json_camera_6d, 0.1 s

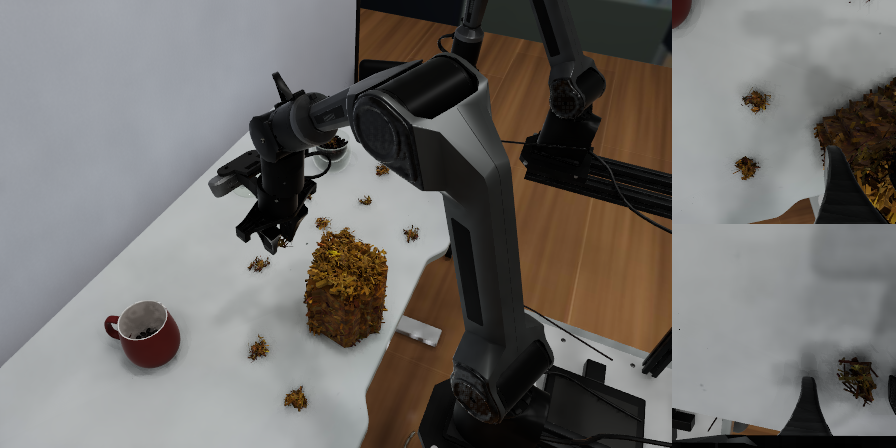R 273 -142 1226, 10 78 62, 23 -62 75, 53. L -90 24 795, -7 67 74, 66 -53 54, 29. Camera 780, 0 -71 -71
{"right": {"position": [0.273, -0.142, 1.226], "rotation": [-0.967, -0.071, 0.244, 0.234, -0.624, 0.746], "gripper": 0.053}, "left": {"position": [-0.090, 0.024, 0.795], "rotation": [-0.751, -0.522, 0.403, 0.656, -0.526, 0.541], "gripper": 0.029}}

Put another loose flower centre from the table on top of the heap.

{"right": {"position": [0.270, -0.142, 1.231], "rotation": [-0.967, -0.075, 0.242, 0.235, -0.625, 0.744], "gripper": 0.052}, "left": {"position": [-0.054, 0.021, 0.783], "rotation": [-0.666, -0.576, 0.475, 0.744, -0.465, 0.479], "gripper": 0.003}}
